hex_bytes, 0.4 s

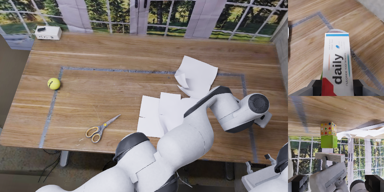R 484 988 179, -32 0 95, -95 0 -32, 77. L 448 972 390, 21 94 26, 78 0 -62, 34. Camera 1128, 0 90 44, 100 0 0

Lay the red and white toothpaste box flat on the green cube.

8008008008008008000167AD7E98CB800800800A14
